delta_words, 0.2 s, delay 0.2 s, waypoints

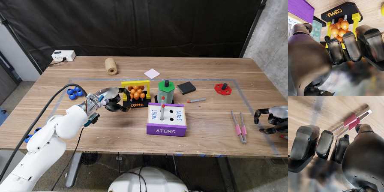R 467 542 332, -33 94 1, -5 0 -100, 25, tips -21 -143 240, -20 -178 240, -3 -138 146, 20 -138 142, 36 -148 131. L -74 516 438, 64 75 16, -8 -14 99, 38, tips -32 143 230, -32 189 231, -6 148 137, 11 154 131, 27 162 117. Camera 631, -1 73 68, 100 1 0

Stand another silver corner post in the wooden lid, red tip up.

R right 65 down 15 near 3 tipnear 1 cw 3 tipright 11 open 3i500500500m500500500 L down 1 tipaway 0 open 2t500501500i500500500m500500500r500500500
